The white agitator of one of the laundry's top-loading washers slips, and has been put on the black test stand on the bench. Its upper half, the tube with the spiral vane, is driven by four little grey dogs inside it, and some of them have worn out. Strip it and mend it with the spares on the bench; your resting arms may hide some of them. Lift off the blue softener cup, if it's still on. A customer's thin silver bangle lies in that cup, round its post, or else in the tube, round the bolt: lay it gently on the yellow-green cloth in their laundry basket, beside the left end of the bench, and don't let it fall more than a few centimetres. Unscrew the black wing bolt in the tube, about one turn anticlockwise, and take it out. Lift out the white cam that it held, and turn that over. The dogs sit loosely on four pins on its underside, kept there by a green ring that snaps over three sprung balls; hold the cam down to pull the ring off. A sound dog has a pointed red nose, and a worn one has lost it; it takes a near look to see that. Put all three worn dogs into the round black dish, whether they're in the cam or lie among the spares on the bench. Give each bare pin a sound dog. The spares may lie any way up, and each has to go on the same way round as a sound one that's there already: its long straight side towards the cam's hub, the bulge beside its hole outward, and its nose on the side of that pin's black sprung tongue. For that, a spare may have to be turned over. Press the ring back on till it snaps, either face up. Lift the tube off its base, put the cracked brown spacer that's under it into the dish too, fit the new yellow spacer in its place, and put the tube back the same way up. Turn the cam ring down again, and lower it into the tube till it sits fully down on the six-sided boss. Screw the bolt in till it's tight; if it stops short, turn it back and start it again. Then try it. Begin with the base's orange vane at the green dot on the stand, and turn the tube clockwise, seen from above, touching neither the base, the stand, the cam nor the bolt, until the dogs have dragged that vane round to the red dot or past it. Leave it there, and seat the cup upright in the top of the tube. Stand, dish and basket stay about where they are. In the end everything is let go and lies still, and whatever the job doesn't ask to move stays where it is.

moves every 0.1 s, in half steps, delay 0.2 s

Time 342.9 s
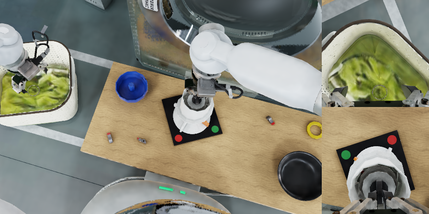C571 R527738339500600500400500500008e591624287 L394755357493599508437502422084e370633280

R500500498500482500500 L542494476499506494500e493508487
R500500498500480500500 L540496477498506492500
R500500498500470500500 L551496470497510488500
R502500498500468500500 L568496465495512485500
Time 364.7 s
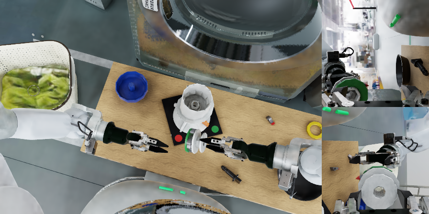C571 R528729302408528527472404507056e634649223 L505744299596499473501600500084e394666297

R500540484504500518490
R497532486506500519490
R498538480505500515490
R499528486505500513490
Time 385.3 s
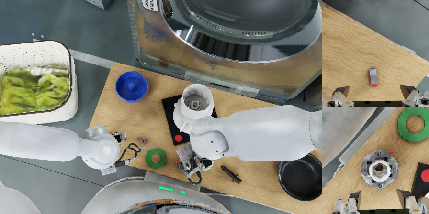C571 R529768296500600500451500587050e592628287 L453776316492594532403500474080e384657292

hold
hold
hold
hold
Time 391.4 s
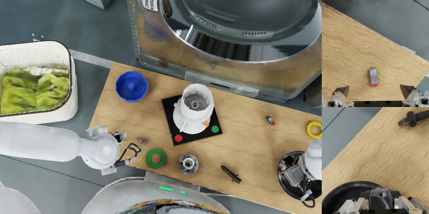C571 R599768283499600500450500587027e624611252 L453776316492594532403500474080e384657292

R573504486e521504456
R567518487e519518467
R557528490
R543528491
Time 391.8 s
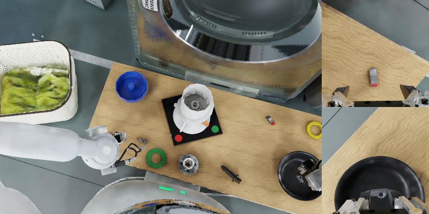C571 R614770280500600500450500587027e627612246 L453776316492594532403500474080e384657292

R526528496
R512532497
R504528499
R503520503
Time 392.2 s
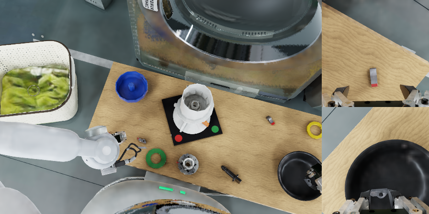C571 R621776278500600500451500587027e629616244 L453776316492594532403500474080e384657292

R503516503
R501514504
R501514504
R501514504
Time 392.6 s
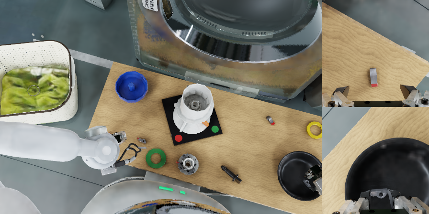C571 R622780278500600500451500587027e628619247 L453776316492594532403500474080e384657292

R501514504
R498510502
R498504502
hold
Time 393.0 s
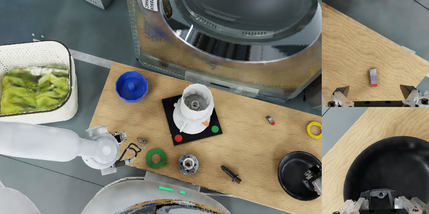C571 R622783278500600500451500587027e628622248 L453776316492594532403500474080e384657292

R499498504
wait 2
R500500502500500500514
R500500502500500500511
R500500500500500500507
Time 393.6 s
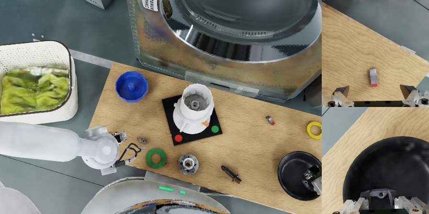C571 R622783278500600500451500587029e628622248 L453776316492594532403500474080e384657292

hold
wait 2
R500474500
R500450500
R491452498500498502500
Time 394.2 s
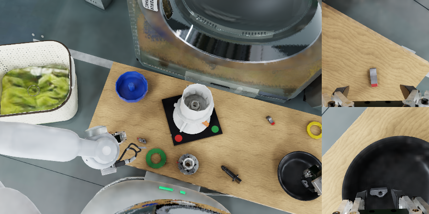C571 R622782279500600500451500587037e628621248 L453776316492594532403500474080e384657292

R484468491498494502500
R462470494498484500500
R445468502500476500500
R427480504500470500500
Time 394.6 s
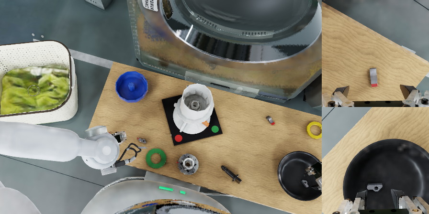C571 R620774279500600500448500585037e628615245 L453776316492594532403500474080e384657292

R425492504498468500500
R439498501498474500500e489502523
R440498505498474500500e489506523
R429500505500470500500
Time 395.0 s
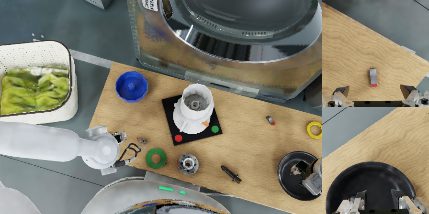C571 R607770281500600500432500573037e626611249 L453776316492594532403500474080e384657292

R438498507500474500500
R437498504498474500500
R434500506498470500500
R438500505500474502500
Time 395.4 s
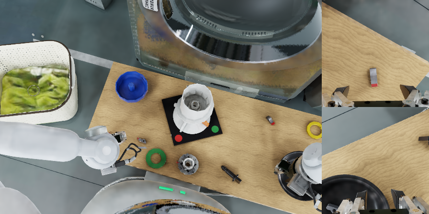C571 R596770282500600500420500559037e622612255 L453776316492594532403500474080e384657292

R440498505500474500500
R431498505498470500500
R438498505500472500500
R440498505500472500500e474510532
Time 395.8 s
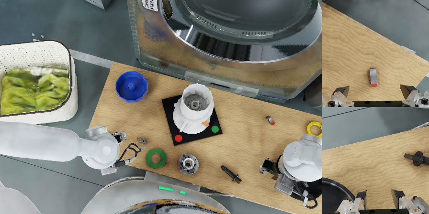C571 R584770284500600500410500543037e617612263 L453776316492594532403500474080e384657292

R433500502498470500500e471512535
R438498505498474500500
R438498505500474500500
R431498505500470500500
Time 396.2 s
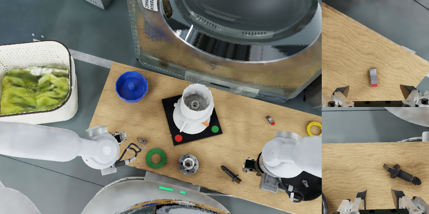C571 R571769286500600500403500524037e611613270 L453776316492594532403500474080e384657292

R439500503498474500500
R440500505500472500500
R434498506500468500500
R440498505500474500500
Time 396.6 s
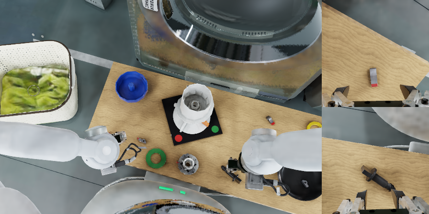C571 R559769287500600500400500506037e603614278 L453776316492594532403500474080e384657292

R440498507500474500500e474518522
R434500506500470500500e474524520
R439498509500476502500
R441498509500474500500
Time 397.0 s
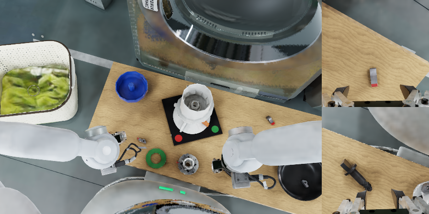C571 R547769289500600500401500486037e595616283 L453776316492594532403500474080e384657292

R443500510500472498500e477528517
R442500509500474500500e490536510
R463498508500488502500
R473498508502490500500
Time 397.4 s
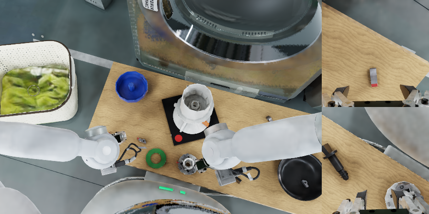C571 R535768290500600499406500467037e590620287 L453776316492594532403500474080e384657292

R474500504500488500500e504528501
R472500502500488500500e512536497
R477500507500492502500
R481498506500492500500
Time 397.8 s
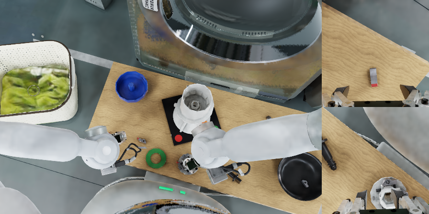C571 R529768291500600499409500459037e589624288 L453776316492594532403500474080e384657292

R484500503500494500500
R482500502500494500500e515532493
R486500503500492500500e520538489
R482500504
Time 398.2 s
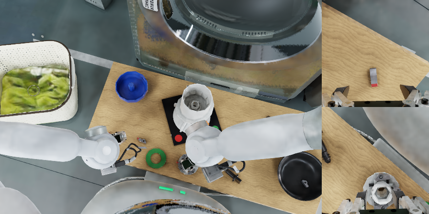C571 R526768291500600499411500454037e589627288 L453776316492594532403500474080e384657292

R493500506
R498500502
hold
hold
